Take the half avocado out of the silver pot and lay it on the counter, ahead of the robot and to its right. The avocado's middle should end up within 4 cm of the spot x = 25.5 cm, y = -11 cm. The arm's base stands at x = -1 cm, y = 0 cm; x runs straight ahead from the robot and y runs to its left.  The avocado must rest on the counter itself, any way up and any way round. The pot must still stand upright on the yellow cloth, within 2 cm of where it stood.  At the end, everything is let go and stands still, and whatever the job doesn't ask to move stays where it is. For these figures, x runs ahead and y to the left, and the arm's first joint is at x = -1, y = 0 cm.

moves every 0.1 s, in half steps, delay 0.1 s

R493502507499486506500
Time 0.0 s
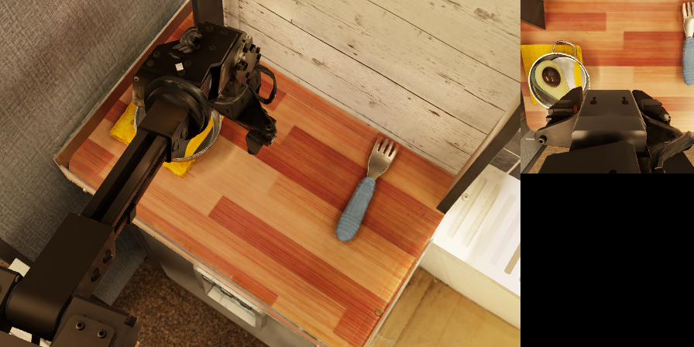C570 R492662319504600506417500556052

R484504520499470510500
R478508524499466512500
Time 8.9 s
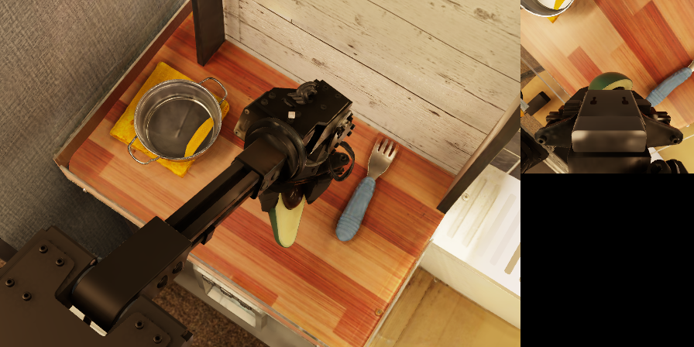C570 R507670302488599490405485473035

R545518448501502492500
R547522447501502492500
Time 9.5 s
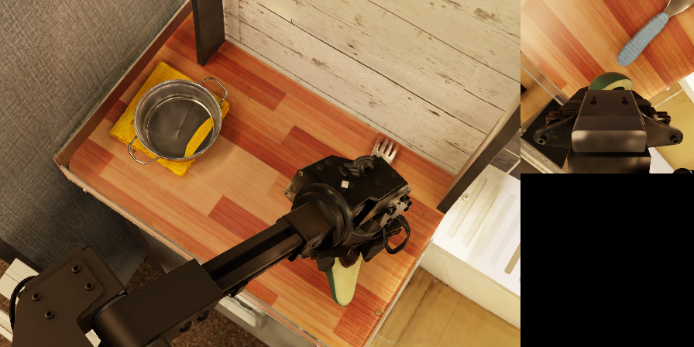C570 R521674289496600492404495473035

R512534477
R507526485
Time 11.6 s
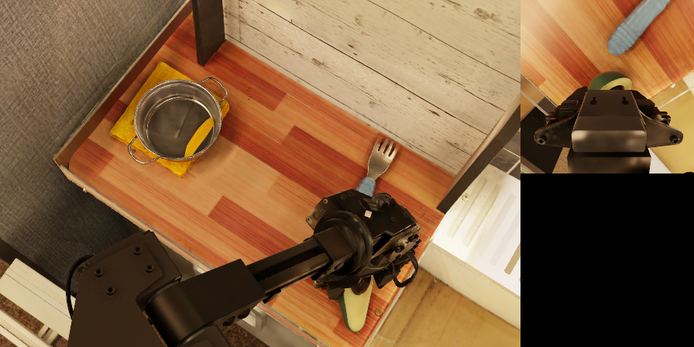C570 R524684285497600492404495473046

hold
hold
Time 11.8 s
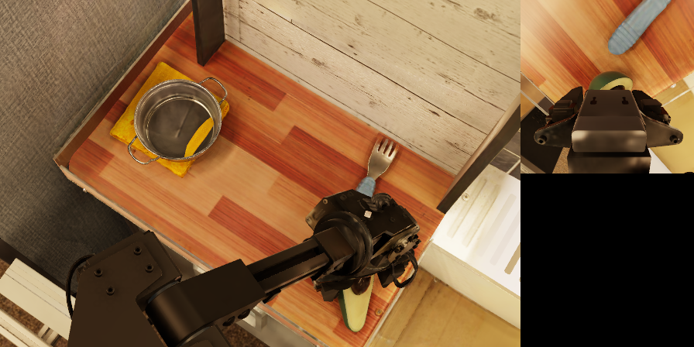C570 R524684285497600492404495473051

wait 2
R500482502
R502464504
R505442506
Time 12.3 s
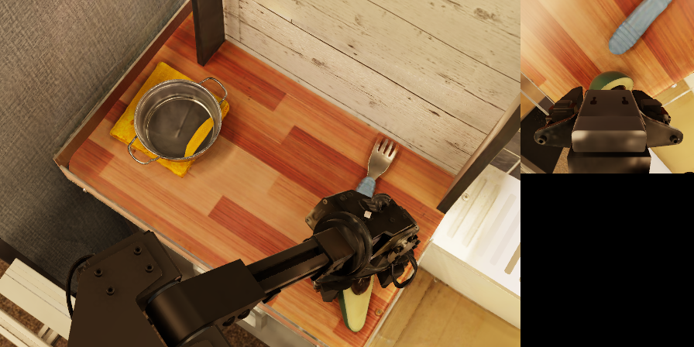C570 R523684284496600491404493473051

R507424509
R509418513
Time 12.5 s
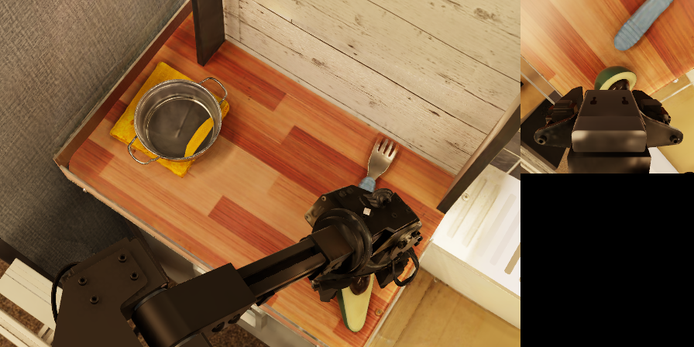C570 R523679284494599490404492473051

R507422511
R505452508
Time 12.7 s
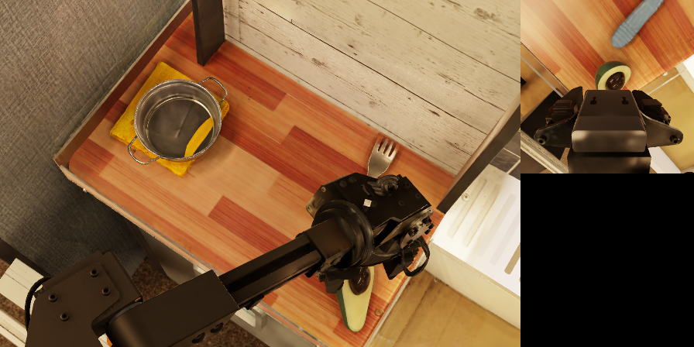C570 R524672285495599490404492474051

R505480506
R500492504
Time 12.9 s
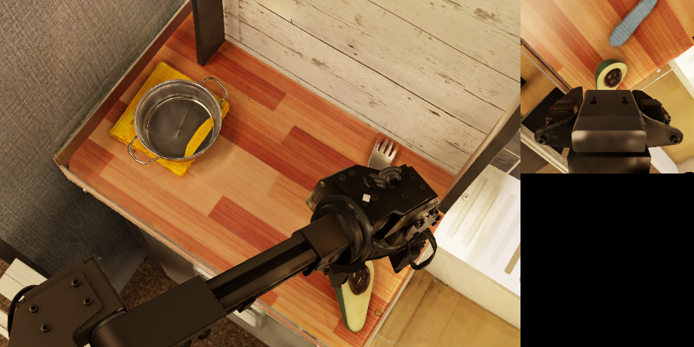C570 R524668285496599491404494474051

R500492502
R500492504
R500492504
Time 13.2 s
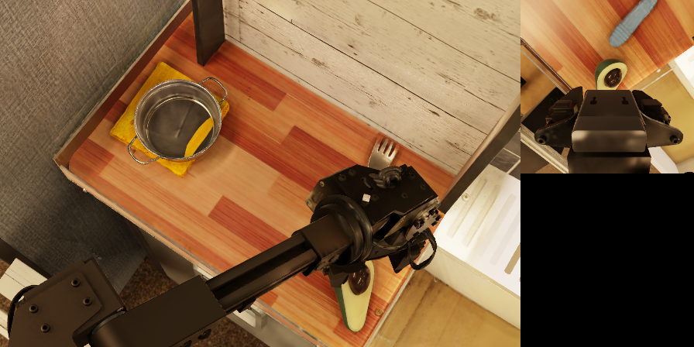C570 R524668285496599491404493474051

R500494502
R500496502
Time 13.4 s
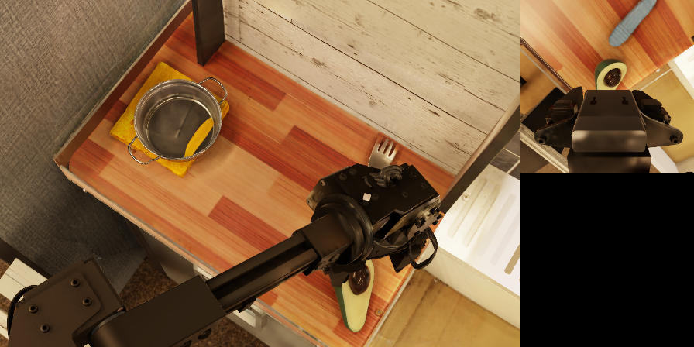C570 R525668285496599491404494474051

hold
hold
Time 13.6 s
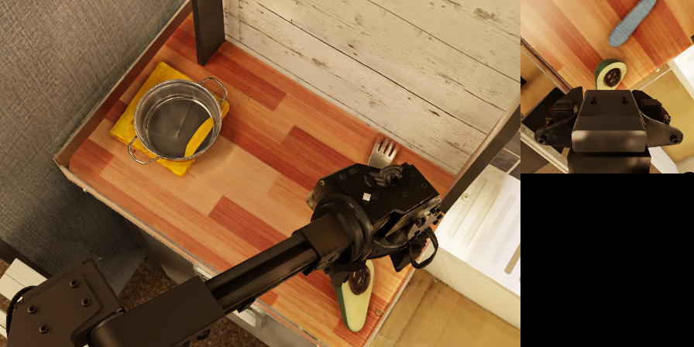C570 R525667285496600491404494474051

hold
hold
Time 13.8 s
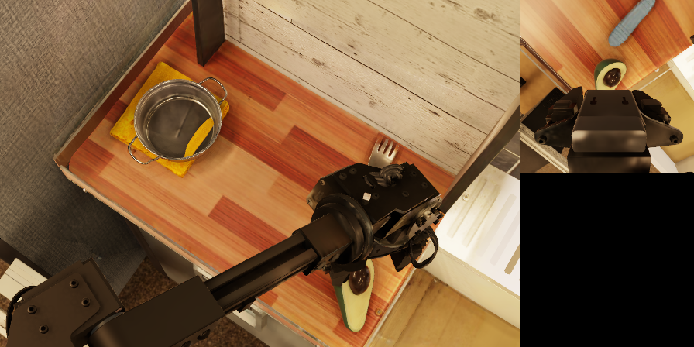C570 R525667285496600491404494474051

hold
hold
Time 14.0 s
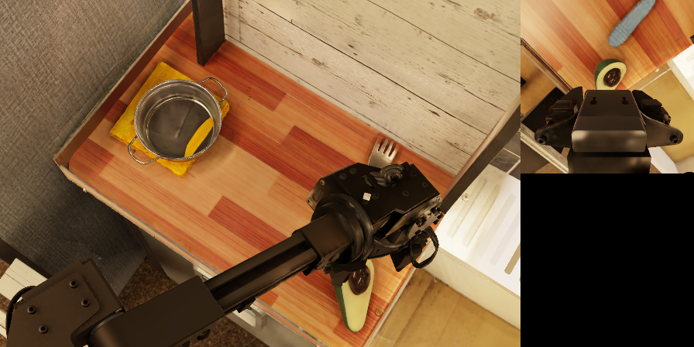C570 R525667285496600491404494474051

hold
hold
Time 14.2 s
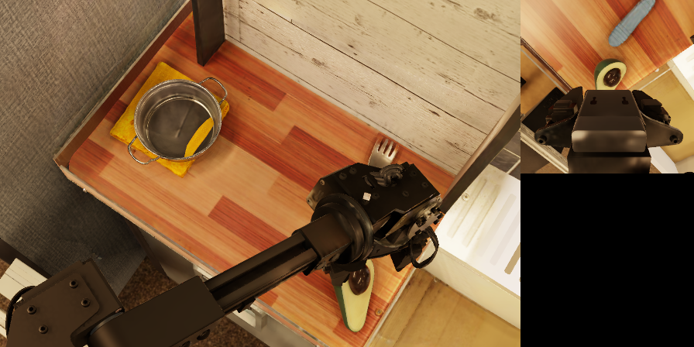C570 R525667285496600491404494474051

hold
hold
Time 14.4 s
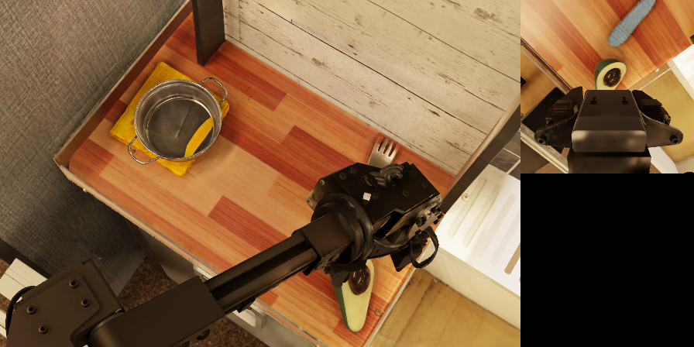C570 R525667285496600491404494474051

hold
hold
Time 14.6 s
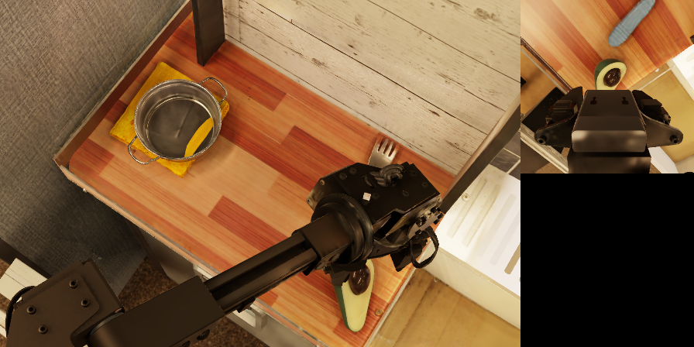C570 R525667285496600491404494474051

hold
hold
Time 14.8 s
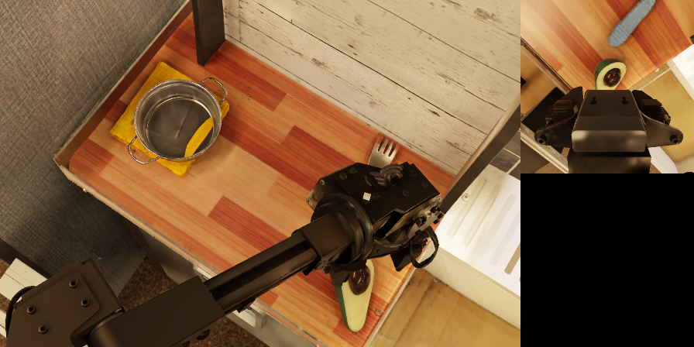C570 R525667285496600491404494474051

done
